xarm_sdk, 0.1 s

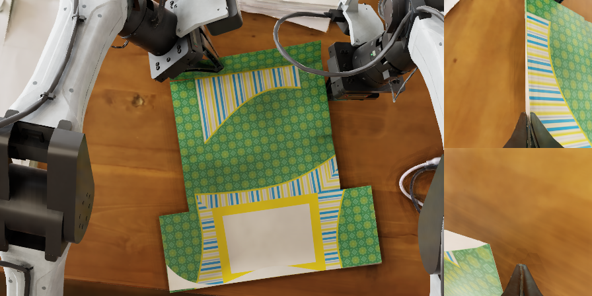R 416 -113 28, -15 45 -88, 17 -87 -47, 0. L 436 47 66, -15 -68 -71, -90 -20 38, 2. Camera 153 21 951, 19 1 -98, 5 -100 0
right.set_servo_cartesian([415.8, -112.8, 27.6, -151.8, 2.9, 12.5])
right.set_gripper_position(0)
left.set_servo_cartesian([435.7, 47.3, 65.6, 152.1, -36.1, -60.2])
left.set_gripper_position(20)

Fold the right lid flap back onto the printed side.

right.set_servo_cartesian([419.3, -105.1, 52.9, -152.9, 1.0, 11.9])
left.set_servo_cartesian([437.0, 47.5, 66.4, 152.6, -36.1, -60.5])
left.set_gripper_position(0)
